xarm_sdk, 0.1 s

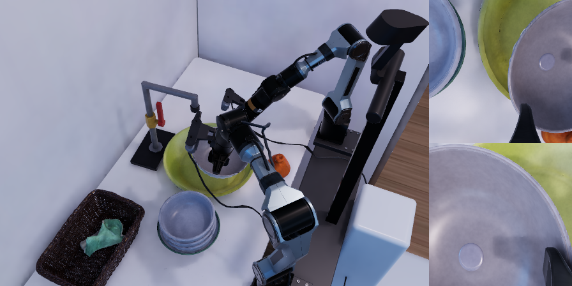R 292 -54 163, 51 35 -78, 23 -93 -27, 5. L 247 111 268, 26 -23 -94, 19 -94 29, 49. Camera -46 754 1186, 27 -57 -78, -90 -43 0
right.set_servo_cartesian([292.1, -53.9, 162.8, -161.0, -34.0, 3.0])
right.set_gripper_position(47)
left.set_servo_cartesian([246.6, 110.8, 268.4, 163.0, -11.7, 14.9])
left.set_gripper_position(420)

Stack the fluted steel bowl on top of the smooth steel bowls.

right.set_servo_cartesian([284.9, -54.4, 164.1, -161.5, -30.2, -2.9])
right.set_gripper_position(0)
left.set_servo_cartesian([246.7, 110.8, 268.5, 163.0, -11.7, 15.0])
left.set_gripper_position(424)
